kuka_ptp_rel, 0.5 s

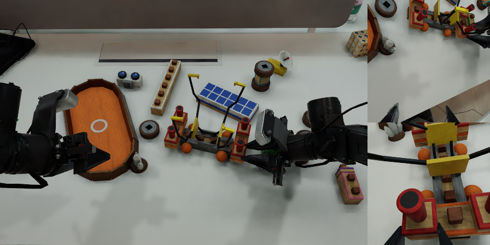R joints 5 112 66 -13 -54 -56, 405 -134 55, 23 83 -51, 96 -27 0, 31. L joints -10 72 68 -50 28 -13, 299 162 212, 40 -57 -72, -23 -82 52, 43. Camera -1 3 698, 61 1 -79, 0 -100 -2

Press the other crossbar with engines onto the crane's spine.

R: PTP_REL {A1 0.26, A2 1.09, A3 -1.68, A4 0.80, A5 3.54, A6 3.94}
R: GRIP(18.6)
L: GRIP(42.3)
